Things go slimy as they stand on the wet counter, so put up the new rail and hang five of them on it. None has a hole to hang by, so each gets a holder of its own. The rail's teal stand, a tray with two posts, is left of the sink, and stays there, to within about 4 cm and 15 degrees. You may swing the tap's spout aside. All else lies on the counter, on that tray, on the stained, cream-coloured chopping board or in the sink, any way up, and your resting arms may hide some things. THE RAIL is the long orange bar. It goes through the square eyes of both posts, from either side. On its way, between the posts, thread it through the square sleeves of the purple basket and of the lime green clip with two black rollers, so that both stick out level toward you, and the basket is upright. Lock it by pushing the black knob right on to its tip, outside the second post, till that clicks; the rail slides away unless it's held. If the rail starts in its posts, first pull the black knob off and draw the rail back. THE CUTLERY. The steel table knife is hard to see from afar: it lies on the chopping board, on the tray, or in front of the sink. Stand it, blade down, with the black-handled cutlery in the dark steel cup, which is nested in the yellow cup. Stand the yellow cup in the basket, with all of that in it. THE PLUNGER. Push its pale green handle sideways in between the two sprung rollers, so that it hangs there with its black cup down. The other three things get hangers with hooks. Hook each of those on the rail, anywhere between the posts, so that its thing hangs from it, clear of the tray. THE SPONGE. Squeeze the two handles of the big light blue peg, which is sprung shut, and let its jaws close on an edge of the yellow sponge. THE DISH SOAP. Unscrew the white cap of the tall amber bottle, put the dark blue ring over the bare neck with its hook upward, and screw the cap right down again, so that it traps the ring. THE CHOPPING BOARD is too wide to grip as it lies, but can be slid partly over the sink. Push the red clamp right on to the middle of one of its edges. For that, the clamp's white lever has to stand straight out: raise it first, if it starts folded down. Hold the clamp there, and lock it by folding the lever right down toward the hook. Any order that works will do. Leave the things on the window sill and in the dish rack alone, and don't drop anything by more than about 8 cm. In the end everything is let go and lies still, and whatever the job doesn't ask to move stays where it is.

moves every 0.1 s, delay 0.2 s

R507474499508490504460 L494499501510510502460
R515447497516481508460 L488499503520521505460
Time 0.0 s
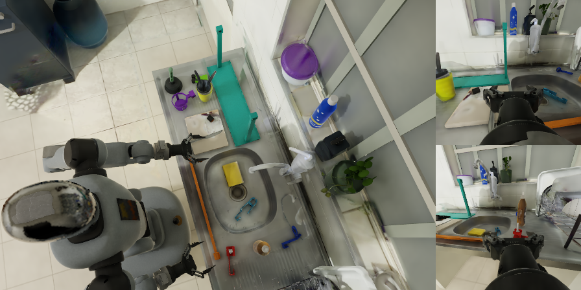C573 R491846234586529542543502410103e351787167 L488846348594530515516499401102e325814329

R522431495515478505460 L485499507524523506460
R521434497514478505477 L485499506523523506468
R524437501511481505489 L486500505523524506480
R527439504509485505500 L487500507523524506491
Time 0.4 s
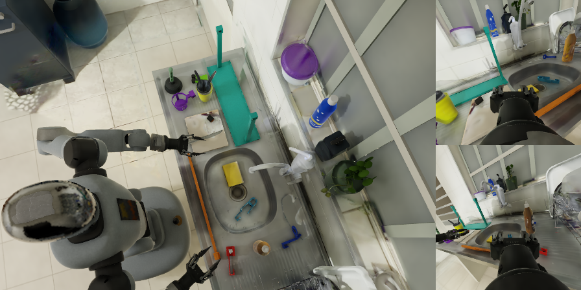C573 R496825235568525569563529428058e363785151 L483845348594535496486526404055e323804347

R527439513508488504500 L488501506523523506500
R528441517506490503500 L489501506523523506500
R528444524504492503500e571484470 L489501505523524506500
R529447528502495502500e574469471 L490501506523524505500
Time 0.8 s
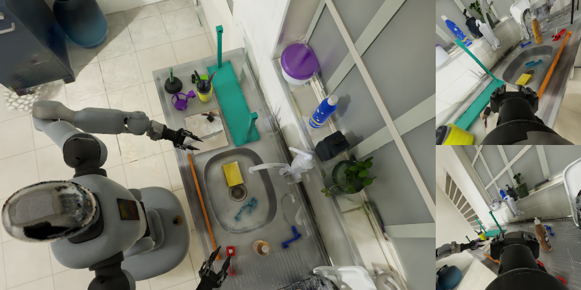C573 R505800239549519585572546448051e387786138 L478846350585547477452553430041e325788367

R526454536499497501500 L490501506522523505500
R526457541497500500500 L490502506523523506500
R522463549494504499500 L491502506523524506500
R518468555492506497500 L492501505522524505500
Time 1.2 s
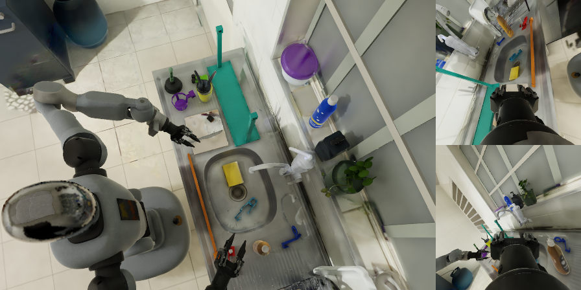C573 R518779251544518588572551453051e416775128 L473847352571563468429565472041e331776380

R508478562489509494500 L492502506522524505500
R504488564485513492500 L492503505522524506500
R488502567482516489500 L492502504522524506500
R482509567480518485500 L491503503522524505500
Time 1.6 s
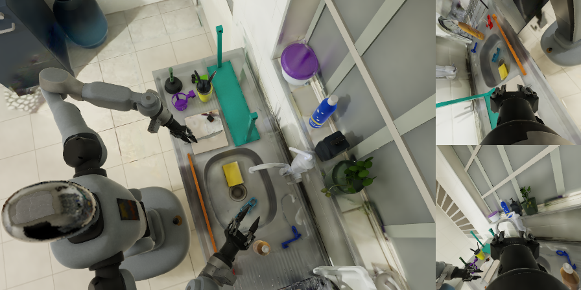C573 R528766273559525576565541436051e449743134 L469848354553579470422560521041e341768389

R470521567479518485500 L491505503522525505500
R468523566479520483500e545440708 L490506502522525506500
R475517546487512489500e521474641 L490506502523524506500
R482509528495503495500e506496567 L489507500522524506500
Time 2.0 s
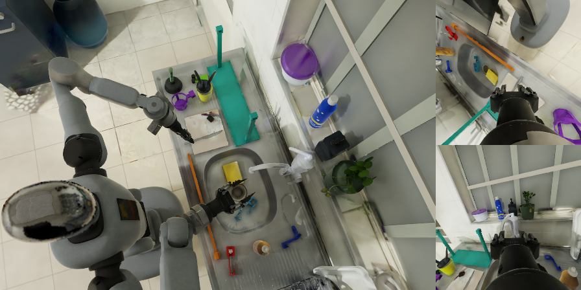C573 R525769294584528547546510412051e480702179 L465850357537591483434539564041e353761397

R495502509 L486510498522525507500
L485511499522524507500
L490507496512514504500
L496503495502504502500
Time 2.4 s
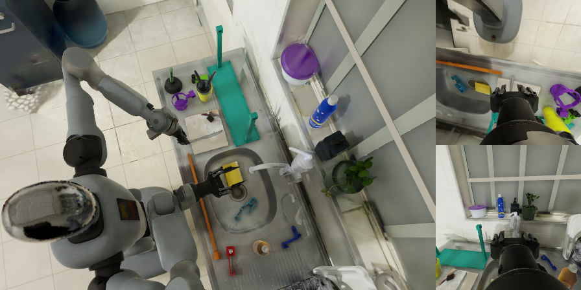C573 R520772303588525539541500409051e485697210 L461853359527596505460506592041e367753402

hold
hold
hold
hold
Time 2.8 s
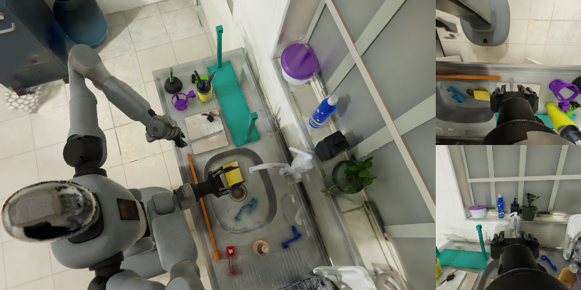C573 R520772303588525539541500409051e485697210 L459855358524597509468500595041e373750403

R511504504
R521507509
R527509506500499501500
R528508504500498500500e513519482
R522505488500495500500e509518458
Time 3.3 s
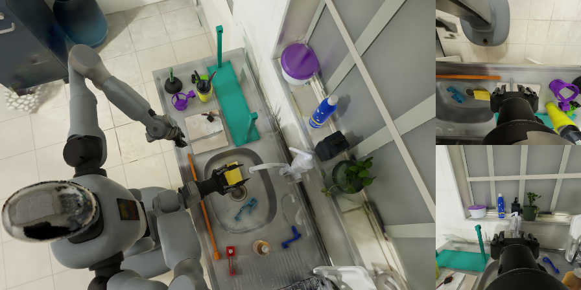C573 R525774306588525540542500409051e486699208 L459855358524597509468500595041e373750403

R513504475500490501500
R512503468500489501500
R514502468500490501500
R518502468500491501500
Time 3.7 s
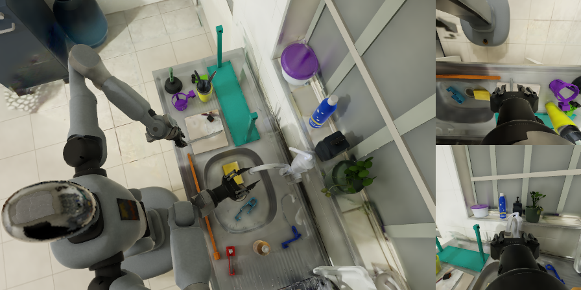C573 R532775302582525551553500415051e488706190 L459855358524597509468500595041e373750403

R520501469500491500500e475522434
R524501471500490500500e473525442
R527501472500491501500
R530500473500492500500
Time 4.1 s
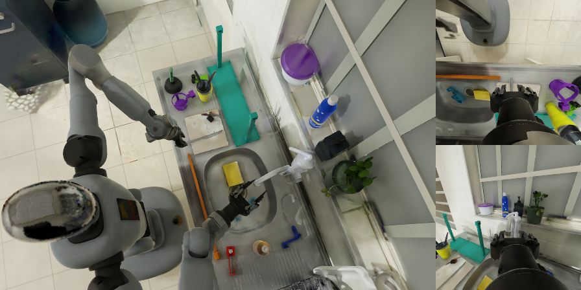C573 R537776293571525566568499427051e479712164 L459855358524597509468500595041e373750403

R531499476501491500500
R533499479501491500500
R535498480500491500500
R535499483500490500500
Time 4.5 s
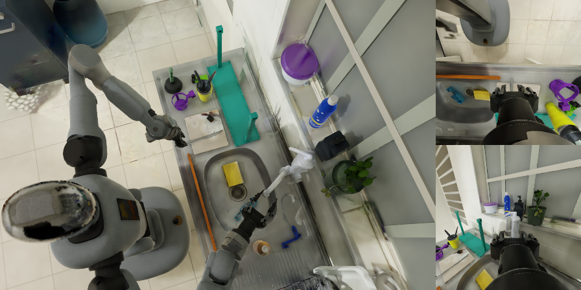C573 R545776285558526577580500440051e471719150 L459855358524597509468500595041e373750403

R537499485500491499500
R537500489500491499500
R536499493500490499500
R525499494500495499500
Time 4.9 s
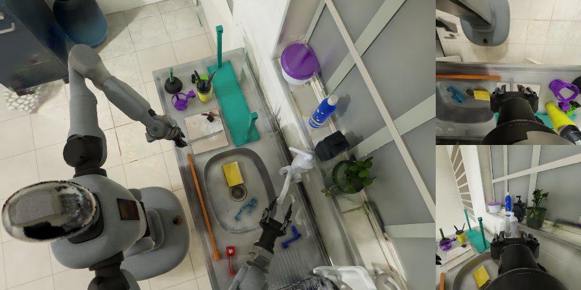C573 R557776280544526586589501454051e471722150 L459855358524597509468500595041e373750403

R513496486500498499500
R501494483501496500500
R503495484
R501497486
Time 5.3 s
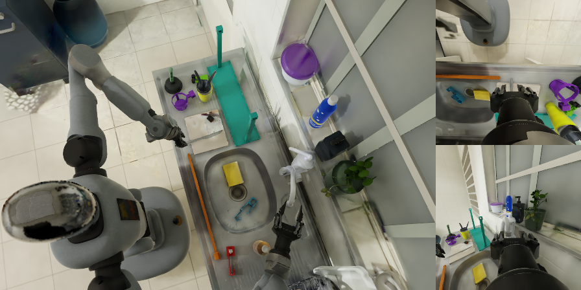C573 R563775277536525590593500463051e475722153 L459855358524597509467500595041e373750403

R497497488
R495497490
R493498493
R494499493
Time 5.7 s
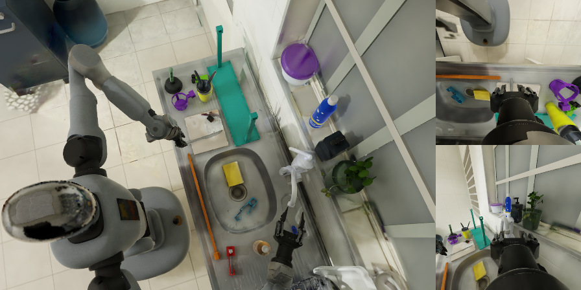C573 R563773272535525590593500463051e472723149 L459855358524597509467500595041e373750403

R495499494
R495498494
R495498494
R496500496
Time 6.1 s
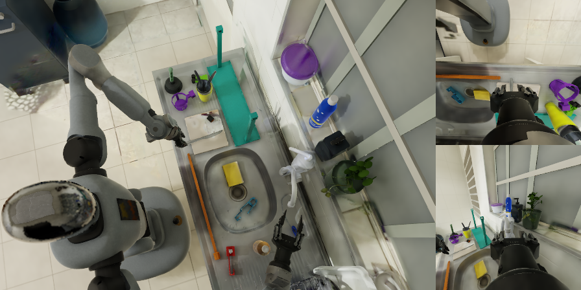C573 R562773269535525590593500463051e469724147 L459855358524597509467500595041e373750403

R498501499
R498501500
hold
hold
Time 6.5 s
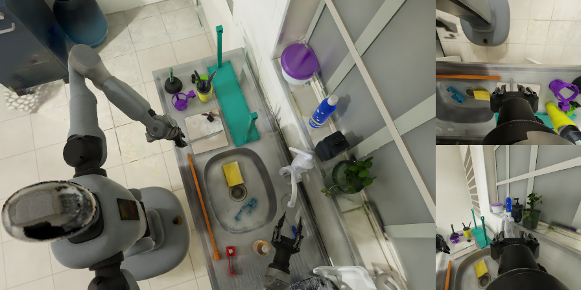C573 R561772268535525590593500464051e468724146 L459855358524597509467500595041e373750403

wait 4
L502508501
L503514502
L501515503
L501510503
L501509502
L501508501
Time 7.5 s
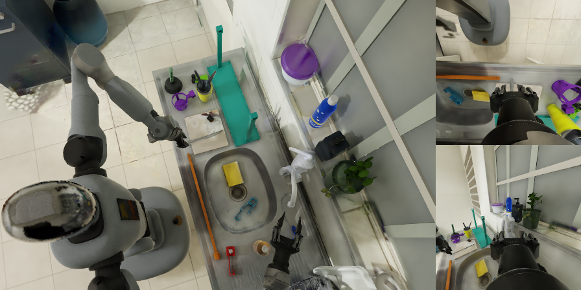C573 R561773268535525590593500464051e468724146 L460859359524597509467500595041e377749403

L500508501
L501508501
L501508501
L501507501
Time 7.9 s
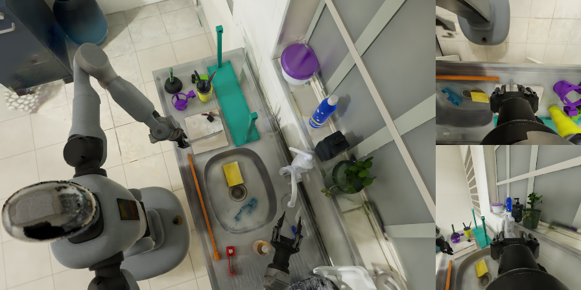C573 R561773268535525590593500464051e468724146 L461862359525597509467500595041e379748404

L500505501500500500460
L499502500500500500460
L499501500500500500473
L499501500500501500485
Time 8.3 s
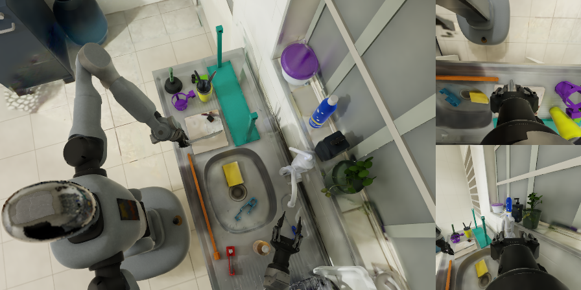C573 R561772268535525590593500464051e468724146 L462864359525597509467500595022e382748404

L499501500500501500485
L498500499500500500485
hold
hold
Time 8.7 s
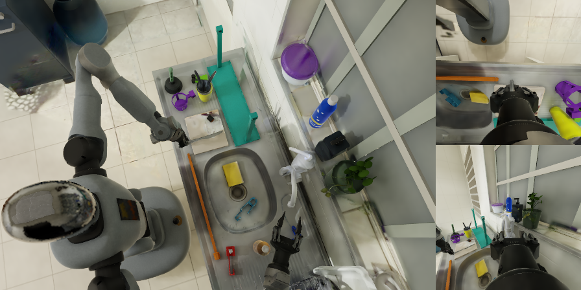C573 R561772268535525590593500464051e468724146 L462864359525596509468499595016e381748404

hold
hold
R479515496494496501485 L501481500499499500490
R459531492488493503485 L502462501498498500490
R453538494487492503490 L518448505490491495490
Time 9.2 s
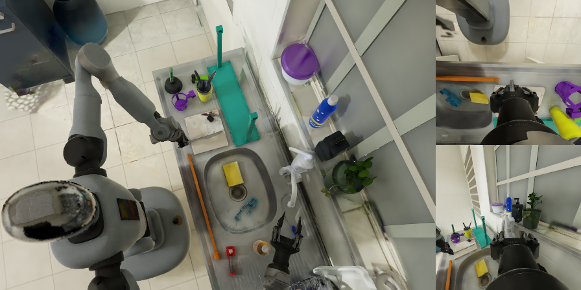C573 R557775267533529590594499466047e467724145 L460862359523597508467500594016e377749403

R453540497487491503500 L527444508482483493490
R455543501488490503500 L533442516479478492490
R457544504489490503500 L534442518478477492490
R457546508490490503500e509500506 L532443520477477493490
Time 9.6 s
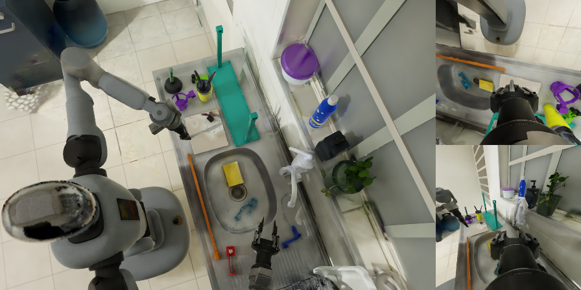C573 R541790265522545587597497477037e463724143 L466843360527596493452519586016e364754401

R456547511491490503500e514500510 L530443520476478494490
R457546514492490502500 L528444523476477495490
R456545514492490502500 L527445524476477495490
R456547513493490502500 L525445525475478495490
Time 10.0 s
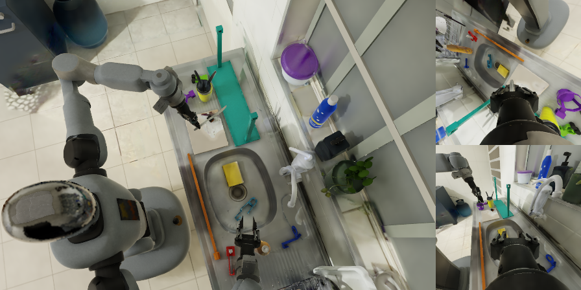C573 R523808269508557582600498492037e467723146 L478820364540587470432550553016e358761399

R456547512494490502500 L523446526474479496490
R456548509494490502500 L521447530474479496490
R457547508495490501500 L518449532474479497490
R458548505495490500500e524516519 L515451535474479498490
